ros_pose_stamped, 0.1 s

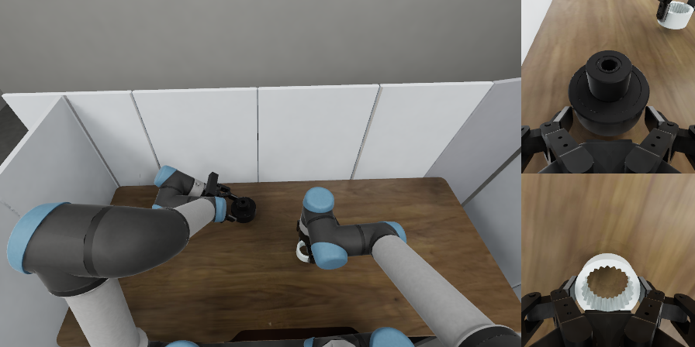R 318 -107 47, 0 0 -100, -97 -26 1, 65. L 495 133 50, -7 -76 -64, -100 9 0, 82. Camera -84 60 912, 66 -3 -75, -6 -100 -1
right_pose: {position: {x: 0.3182, y: -0.1069, z: 0.0469}, orientation: {x: 0.793, y: -0.609, z: -0.001, w: 0.003}}
right_gripper: {position: 0.0646}
left_pose: {position: {x: 0.4946, y: 0.1327, z: 0.0498}, orientation: {x: 0.613, y: -0.668, z: 0.283, w: 0.312}}
left_gripper: {position: 0.0819}

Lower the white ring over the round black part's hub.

right_pose: {position: {x: 0.3165, y: -0.0964, z: 0.0592}, orientation: {x: 0.773, y: -0.635, z: -0.001, w: 0.002}}
right_gripper: {position: 0.0244}
left_pose: {position: {x: 0.4947, y: 0.1327, z: 0.0500}, orientation: {x: 0.613, y: -0.668, z: 0.283, w: 0.313}}
left_gripper: {position: 0.0420}
